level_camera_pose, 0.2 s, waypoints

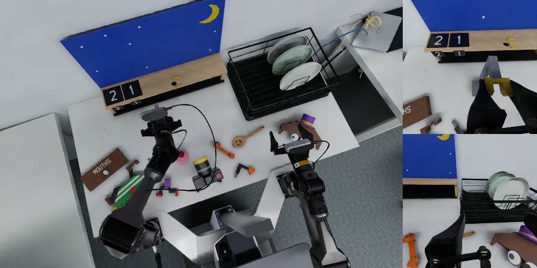R 313 902 271, -22 25 94, 97 -6 24, 102. L -158 884 313, -23 68 70, 96 3 28, 41. Camera 1080, 0 96 28, 100 0 0
R578725318478525594597494524102 L460721328477568570596503528041

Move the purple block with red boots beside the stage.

L465719328490566575599501513000
